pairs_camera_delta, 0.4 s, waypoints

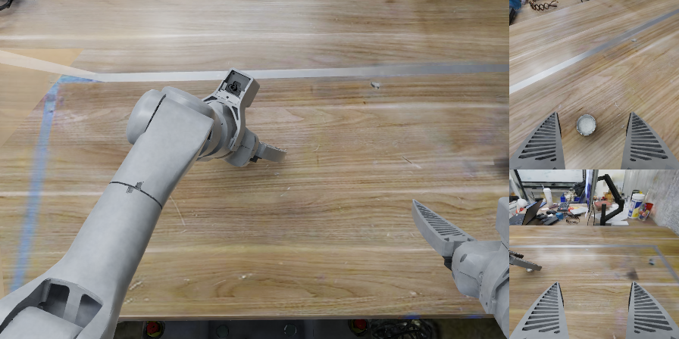R 280 52 845, 0 -41 91, 100 -2 -1, 118. L -9 -52 1091, 25 1 97, 86 45 -23, 119. Camera 1002, 0 -46 -89

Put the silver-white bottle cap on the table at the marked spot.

L: position x=-16 y=-3 z=+5 rotation rx=-0.3 ry=-0.1 rz=-1.1 grip=+1
